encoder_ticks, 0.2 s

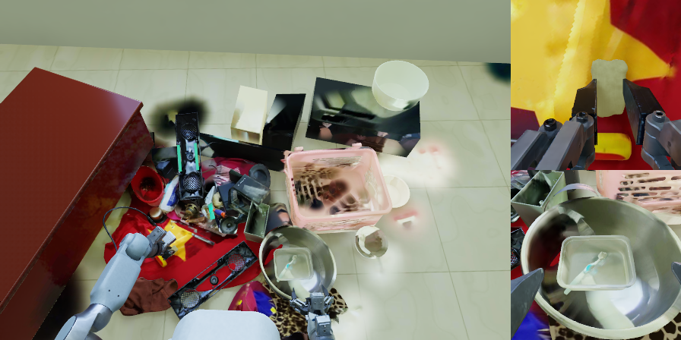R joints -114 73 29 122 13 -13 3, 303 -220 234, 81 11 -58, 13 -99 0, 101. L joints 48 -51 1 -65 -4 35 39, 462 327 41, 25 -22 -94, -66 -75 0, 20. Camera 43 -38 1543, 48 2 -88, 5 -100 1
746,2875,2374,3439,2194,1899,2080,101,2596,1468,2055,1305,2005,2442,2497,20

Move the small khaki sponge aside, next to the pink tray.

746,2875,2374,3439,2194,1899,2080,101,2615,1429,2002,1288,1973,2517,2422,8
